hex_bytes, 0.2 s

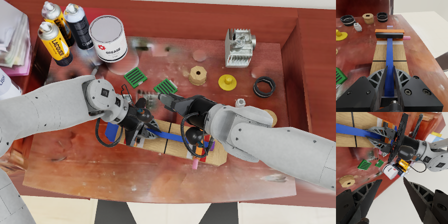R 3 745 342, -64 52 56, -70 -70 -15, 60. L -29 901 295, 64 76 -14, -20 -1 -98, 18. Camera 972, 0 93 38, 100 0 0

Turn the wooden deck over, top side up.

8A47347E68AD885AE544D800800800800800800FFF
